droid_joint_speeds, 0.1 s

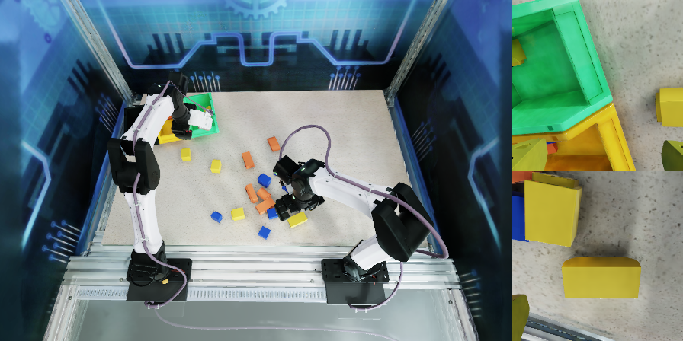R joints 43 87 55 -57 0 18, 183 -135 75, 1 2 -100, 43 -90 -1, 92. L joints -7 123 113 -62 0 89, 486 245 135, 29 -2 -96, -95 10 -29, 64. Camera -159 -27 943, 49 3 -87, 1 -100 -3

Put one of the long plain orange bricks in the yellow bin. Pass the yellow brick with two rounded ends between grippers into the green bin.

[0.02, -0.02, -0.01, 0.00, 0.03, 0.03, 0.01, -0.54, -0.19, -0.32, -0.15, -0.02, 0.58, 0.38]
